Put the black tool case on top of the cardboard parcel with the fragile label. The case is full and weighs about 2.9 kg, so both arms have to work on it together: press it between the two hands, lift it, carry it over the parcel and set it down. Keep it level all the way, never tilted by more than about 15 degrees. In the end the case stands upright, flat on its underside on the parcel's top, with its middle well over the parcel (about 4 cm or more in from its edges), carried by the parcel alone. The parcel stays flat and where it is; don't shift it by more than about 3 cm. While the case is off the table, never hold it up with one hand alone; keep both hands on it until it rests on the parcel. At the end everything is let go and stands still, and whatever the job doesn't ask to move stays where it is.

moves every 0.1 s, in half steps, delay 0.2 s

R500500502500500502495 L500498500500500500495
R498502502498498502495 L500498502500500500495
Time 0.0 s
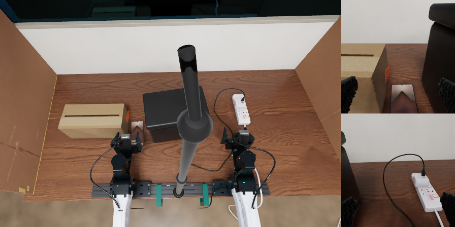C562 R573702339505508600600496495094 L445709338500511599600502499093

R494504508494494510492 L500492506500502500491
R490504514490490516494 L500484510500504500493
R482502526484482532492 L500470518502508500491
R475492534483474544495 L504456524506514498494
R463484547479466560492 L508444530508520498491
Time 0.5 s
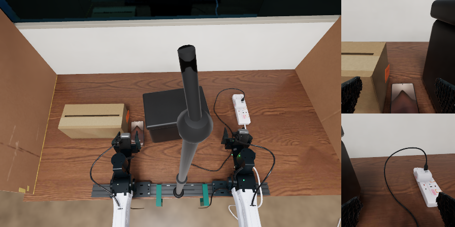C562 R573706341503515599600500497084 L444710340500513599600502500082

R451486551473458570494 L512434534510524500494
R443488555469452576492 L517438536510528500491
R441486555469450580495 L517444538510528500494
R439484553471450582492 L517454540510528500491
R441482551469452582494 L517460540510528500494
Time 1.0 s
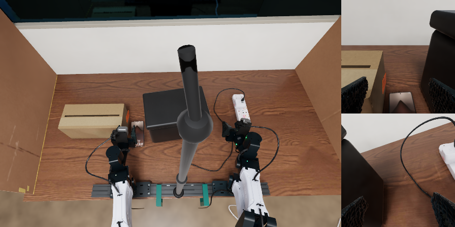C562 R570709351478533592592538508072 L443705346508512599600499492069

R443484549467452582500 L515466540510528500500
R447478551467452580500 L515470540510528500500
R451480549465454581500 L513474542510528500500
R453482547465454581500 L511480542510526500500
R457484539465458575500 L511482538510524500500
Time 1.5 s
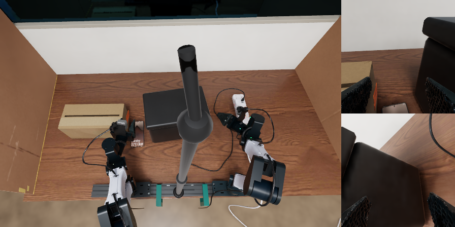C562 R562712362442534574562578513065 L444704353521510597598497479062

R458490531461458571500 L509484534510522500500
R466490516463464557500 L506482528508518500500
R468496508461470547500 L504482524508516500500
R476494500468478532500 L502476516508512500500
R482496500474484522500 L500476514508508500500
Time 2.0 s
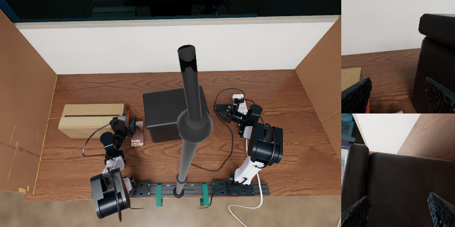C562 R557711373416511553519598509065 L446706360534508594594496466062

R488496500482490512500 L500472510508504500500
R490496502490492506500 L498472510508504500500
R492494502498494502500 L498472510508502500500
R492494502 L498472510508502500500
R492494504 L496478508
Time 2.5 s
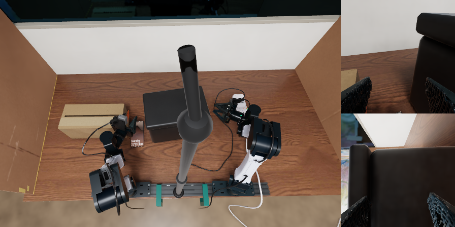C562 R556711373412507547507600498065 L446706361537507592593496463062

R494496502 L498488504
L498494502
hold
hold
hold
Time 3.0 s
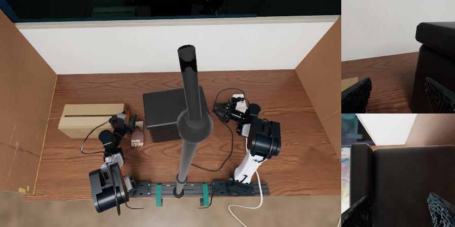C562 R555710374411507545507600498065 L446703362538504592592497462062

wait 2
R488500500 L512500502
R476498498 L524500502
R456498495 L542498505
R446500491 L556498505
R450500491496506502500 L550496503500494500500
R460496493498508502500 L536500501498490500500
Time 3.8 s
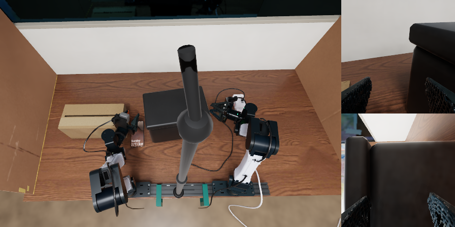C562 R549710373409507541507600499065 L451703363541504591591498459062

R474490494500506500500 L524500500500492500500
R482488490502502500500 L520496496502498500500
R492474492506502500500 L512480496506500500500
R492462492508502498500 L510466496510500500500
R492450492512500498500 L510450496514502498500
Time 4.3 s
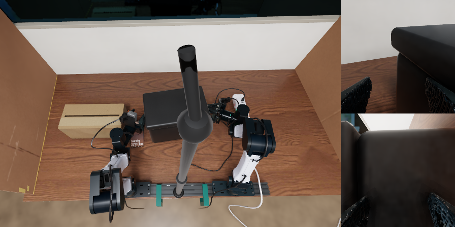C562 R542710372409507540506600498065 L458702364541504591591498459062

R494442494518500498500 L508438498518502498500
R496444496518500498500 L510426498522502498500
R496444498516500498500 L510412498526502498500
R494436496518498498500 L514404496528504498500
R492430494522496498500 L518394496530506500500
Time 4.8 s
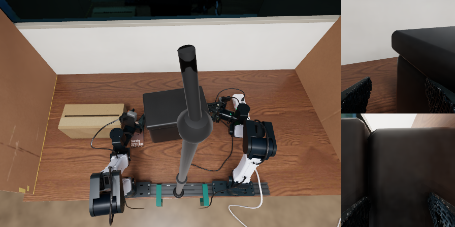C562 R541707371409507540506600498065 L458700364540503592592498460061

R492438494522496498500 L518408496528508500500
R492446494518496498500 L520422498524508500500
R498464496510500498500 L514454498514504502500
R504484498504506500500 L506486498504500502500
R504482500506504500500 L506484498506500502500
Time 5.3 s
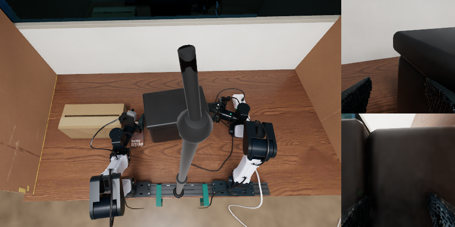C562 R541707371409507541506600496064 L458700363539504592592498462061

R504482498506504500500 L506482498506502502500
R504482498506504500500 L506482498506502502500
R504482498506504500500 L508482498506502502500
R502482498506504500500 L508482498506502502500
R504482498506504500500 L506482498506502502500
R502482498506504500500 L506482498506500502500
R502482498506502498500 L506482500506502502500
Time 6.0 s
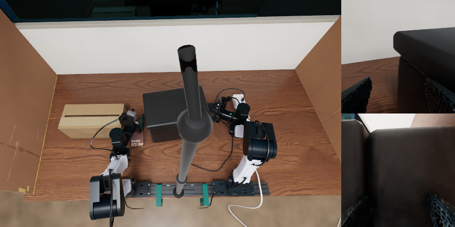C562 R541707371409507541506600496064 L458700363538504592592498462061

R502484498 L506484500506502502500
R502484500506500498500 L506484500506502502500
R500484500508500498500 L506484500506502502500
R498486500508498498500 L506486500506502502500
R498486500508498498500 L506486500506502500500
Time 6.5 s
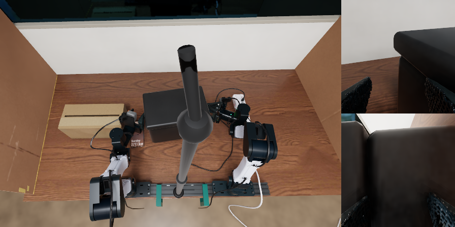C562 R541707371410508543506600494064 L458700363538504593593498462061

R500486500508498500500 L506488500
R500486500506498500500 L506488500
R498488498 L506488500
R498488498 L506490498
R498488498 L506490498
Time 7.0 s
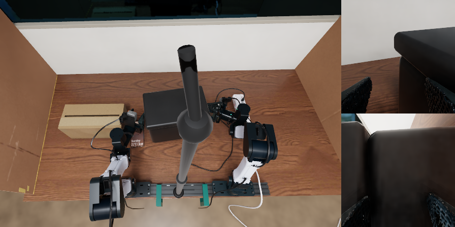C562 R541707371410508543506600495063 L458700363537504593593499463061

R498488498 L506490498
R498490498 L504492498
R496490498 L502496500
R494490496 L504506500
R494490496 L504524500488504498500
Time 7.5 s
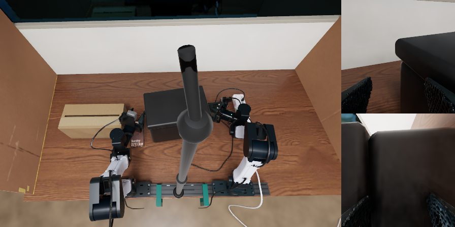C562 R542707372411508544506600495063 L458696364537499593593502463060

R494492496 L502526500488502498500
R494492496 L502524498490502500500
R494492496 L502524498490502500500
R494492496 L502524498492502500500
R494492498 L502524498492502500500
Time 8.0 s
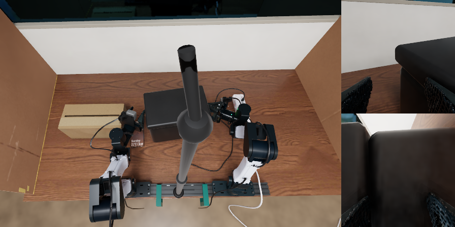C562 R542706372411508544506600495063 L458695364537498593593501463060

R494494498 L502524498492502500500
R494496496 L496524502492502500500
R494500496502500500500 L490524506492502500500
R496502498 L488534504492500500500
R498504498 L488544504492500502500
R498506498 L496546502492498502500
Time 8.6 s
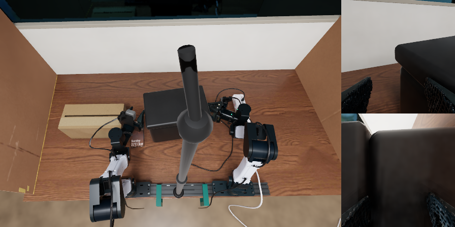C562 R542706371410507544506600497063 L457695364539499592592500461060

R498506498 L502550502490496502500
R496508496 L514546498490498502500
R494508494498498500500 L528542496488502500500
R492504492500496500500 L530528494490506500500
R488498490502494498500 L532514490494510500500
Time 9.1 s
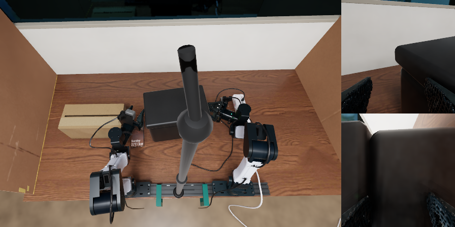C562 R542705372411507544506600497063 L457695365539496592592501461060

R484494486504490498500 L534496488498514502500
R482488484508488498500 L538478487504516502500
R480484484510486498500 L542468487508520502500
R478480482510486498500 L546458485512522502500
R478484482510486498500 L546464485512522502500
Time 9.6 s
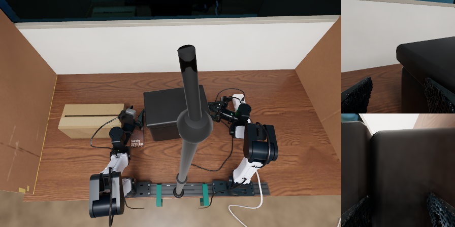C562 R542705372411507545506600497063 L457695365537498593593499463060

R478486482508486498500 L546470485510522502500
R486502490502492500500 L534496490502514504500
R496514496496498500500 L520522492494508504500
R496514496 L522520492496508504500
R494514496 L522518492496510504500
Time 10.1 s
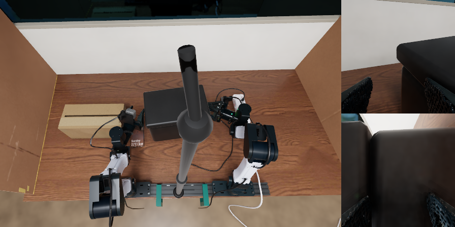C562 R542705372411507545506600498063 L457695365536499593593499464060

R494514494 L522518492496510504500
R494514496 L522518492496510504500
R494514496 L522518492496510504500
R494514494 L522518492496510504500
R494514494 L522518492496510504500
R494514496 L522518492496510504500
R494514494 L522518492496510504500
R494514496 L522520492496510504500
R494514496 L524518492496510504500
R494514494 L522518492496510504500
R494512496 L522518492496510504500
R494514496 L522518492496510504500
R494512496 L522518492496510504500
R494512494 L522518492496510504500
R494514496 L522518492496510504500
R494514496 L522518492496510504500
R496516494 L522518496496510504500
R496522494 L522520498494510504500
R496526494 L522520498494510504500
R496530494 L522518498496510504500
R498532494494496500500 L522518498496508504500
R500536494492496500500 L520520498496508504500
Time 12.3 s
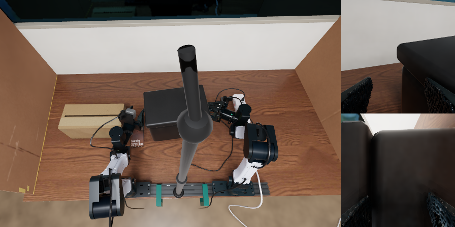C562 R542704372411506545507600499063 L457695366536499593593499464060

R500534496492496500500 L508518498496506504500
R500534496492496500500 L496520498496504504500
R500532496492498500500 L494528496496504504500
R502530498490498500500 L492536496496504504500
R502528500488500500500 L494540496494502504500
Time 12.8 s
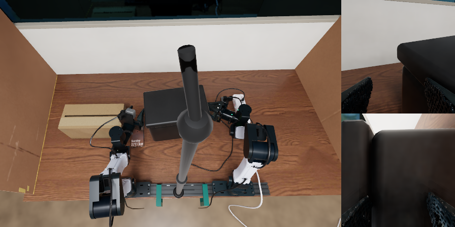C562 R542704371411506545507600501063 L457695366537499593593499463060

R502524500490500500500 L496546496492498504500
R502522500490500500500 L500542496492496504500
R502520500490500500500 L502540496490496504500
R502520500490500500500 L506530496490494502500
R502518500492500500500 L508520496490494502500
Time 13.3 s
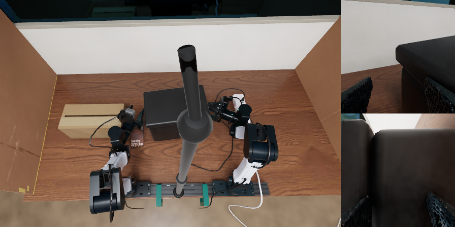C562 R542704371411506544507600500063 L457695366540497592592500460060

R498518500494498500500 L520520496490498502500
R496516498494498500500 L532520498492502504500
R492516494494494500500 L540520493494510504500
R488516490494492500500 L548520489496518504500
R488516490494492500500 L544520489496518504500
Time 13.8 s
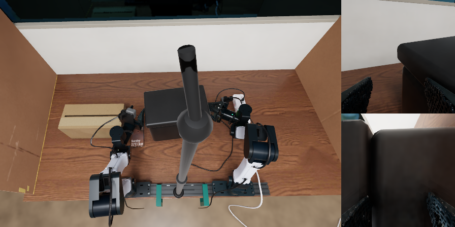C562 R543704371411506545506600499063 L458695366536499593593499464060

R490516492494494500500 L540520489494518504500
R488516492496494500500 L540522489494518504500
R488516492496492500500 L540520489496518504500
R488516492494492500500 L540520489496518504500
R488516492496494500500 L540520489494518504500
R488516492496494500500 L540522489494518504500
R488516492496492500500 L540520489496518504500
R488516492494492500500 L540520489496518504500
R488516492496494500500 L540520489494518504500
R488516492496494500500 L540522489494518504500
R488516492496494500500 L540520489496518504500
R488516492496492500500 L540520489496518504500
R488516492494492500500 L540522489494518504500
R488516492494494500500 L540522489494518504500
R500500500500500500500 L500500500500500500500
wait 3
R490502490500494500500 L520502494500510500500
R480500482500486500500 L536502489500518502500
R470498472502480500500 L550500483500526502500
R461494465502474500500 L564496477500536502500
R457486461502472500500 L570488475500538502500
R453478457504470500500 L578480473500542502500
